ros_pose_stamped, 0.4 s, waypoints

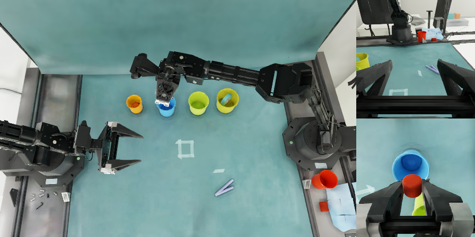R 186 53 147, 5 14 -99, 95 -30 0, 23. L -30 145 219, -11 -99 1, -99 11 -1, 66. Camera -240 20 976, 37 0 -93, -6 -100 -2
right_pose: {position: {x: 0.1860, y: 0.0531, z: 0.1471}, orientation: {x: -0.803, y: -0.591, z: -0.062, w: 0.044}}
right_gripper: {position: 0.0228}
left_pose: {position: {x: -0.0304, y: 0.1455, z: 0.2190}, orientation: {x: 0.469, y: -0.525, z: 0.476, w: 0.527}}
left_gripper: {position: 0.0659}

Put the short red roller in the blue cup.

right_pose: {position: {x: 0.1886, y: 0.0610, z: 0.1310}, orientation: {x: -0.804, y: -0.587, z: -0.074, w: 0.053}}
right_gripper: {position: 0.0000}
left_pose: {position: {x: -0.0304, y: 0.1454, z: 0.2193}, orientation: {x: 0.469, y: -0.525, z: 0.476, w: 0.527}}
left_gripper: {position: 0.0666}
